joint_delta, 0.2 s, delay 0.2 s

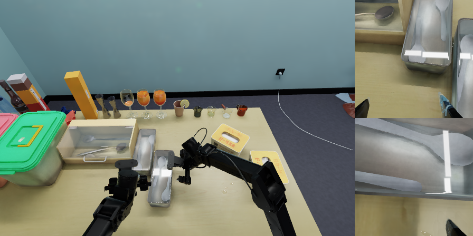R joints 39 127 101 -36 -18 -44, 384 69 43, 13 53 -84, 99 -10 9, 86. L joints -17 56 42 -28 -20 -11, 302 271 150, 75 12 -64, 9 -99 -9, 67. Camera -65 76 859, 71 -1 -71, -4 -100 -2

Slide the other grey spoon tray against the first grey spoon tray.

R443439474446509497488 L421448458410548408486
